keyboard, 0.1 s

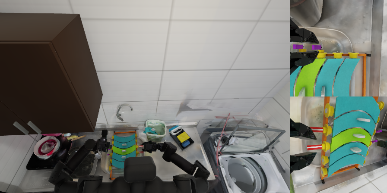R 14 1264 539, -61 73 30, 0 -38 92, 33. L -317 1252 520, -1 96 27, 100 -1 7, 21. Camera 1352, 2 72 70, 100 -3 0

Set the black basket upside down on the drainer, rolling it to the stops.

R> d12 r16 s13 k3 e3 j3 L> a6 r16 s2 i4 e1 z36
